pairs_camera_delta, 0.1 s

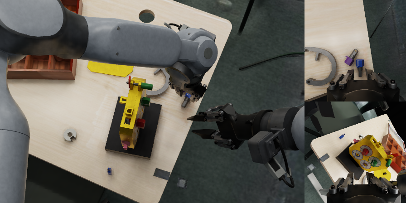R 90 51 871, -65 1 76, -36 -89 -30, 31. L 92 -11 1071, 6 30 95, 86 47 -20, 29. Camera 1015, 0 -39 -92

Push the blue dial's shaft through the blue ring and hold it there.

R: position x=+0 y=+0 z=+0 rotation rx=+0.0 ry=+0.1 rz=+0.0 grip=+1 | L: position x=+1 y=+3 z=+3 rotation rx=-0.5 ry=+0.4 rz=-0.2 grip=+1
